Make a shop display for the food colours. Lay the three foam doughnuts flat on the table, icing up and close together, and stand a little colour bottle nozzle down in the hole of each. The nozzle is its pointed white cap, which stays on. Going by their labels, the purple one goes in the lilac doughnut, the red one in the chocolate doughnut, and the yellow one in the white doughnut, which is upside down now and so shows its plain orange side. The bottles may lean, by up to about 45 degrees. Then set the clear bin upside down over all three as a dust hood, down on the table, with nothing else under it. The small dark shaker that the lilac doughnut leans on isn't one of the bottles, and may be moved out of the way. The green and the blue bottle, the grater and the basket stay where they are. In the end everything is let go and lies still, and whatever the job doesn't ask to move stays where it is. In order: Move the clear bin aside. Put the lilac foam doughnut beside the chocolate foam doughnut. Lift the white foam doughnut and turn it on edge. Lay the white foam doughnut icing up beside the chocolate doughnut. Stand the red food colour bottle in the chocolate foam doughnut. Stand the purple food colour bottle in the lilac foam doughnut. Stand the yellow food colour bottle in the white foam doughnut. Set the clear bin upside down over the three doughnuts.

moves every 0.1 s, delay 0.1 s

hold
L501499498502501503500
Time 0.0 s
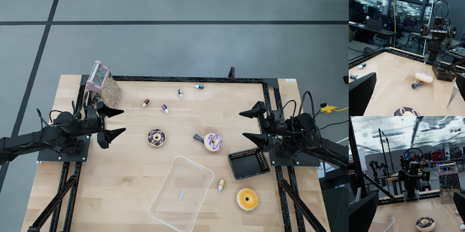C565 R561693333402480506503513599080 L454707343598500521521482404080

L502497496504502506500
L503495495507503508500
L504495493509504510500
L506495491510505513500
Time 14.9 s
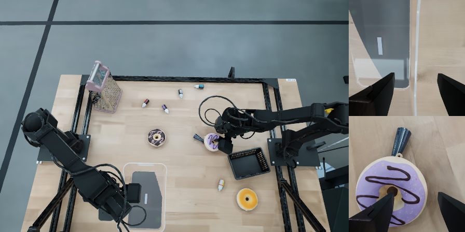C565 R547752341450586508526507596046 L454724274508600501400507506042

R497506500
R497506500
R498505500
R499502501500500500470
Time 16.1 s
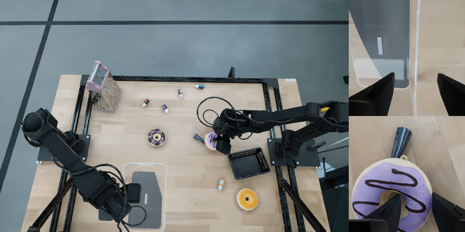C565 R546751341450586508527507596030 L454724274508600501400507506042

R500490500
R499490500
R500493500
R500497500
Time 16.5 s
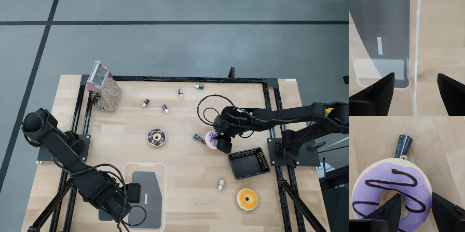C565 R546748341450586508526507596030 L454724274508600501400507506042

hold
hold
R498499501
R495498502500500499490
R489495504500500498490
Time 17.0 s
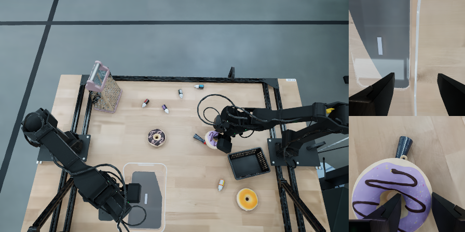C565 R545748341450586508527507596030 L454724274508600501400507506042

R483492505500500497490
R478491507500500496490
R474491509500500496490
R471491511500500495490
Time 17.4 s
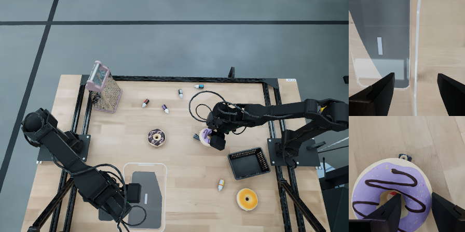C565 R537745344455589507527506596029 L454724274508600501400507506042

R468491511500500494490
R466492512501500494490
R466495512501500494490
R466497512500500494490
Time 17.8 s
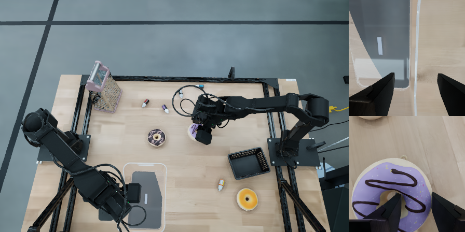C565 R524742349463592508528503596029 L454724274508600501400507506042

R467499512500500493490
R467502512500500494490
R470505512500500494490
R473506511500500494490
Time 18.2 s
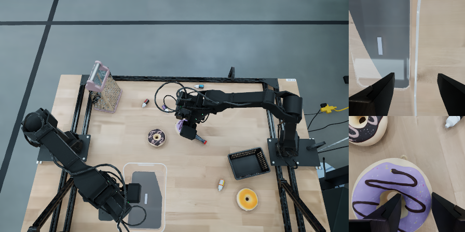C565 R511744354471595507528501596029 L454724274508600501400507506042

R476507510500500494490
R479508508500500494490
R483509508500500495490
R486508506500500496490
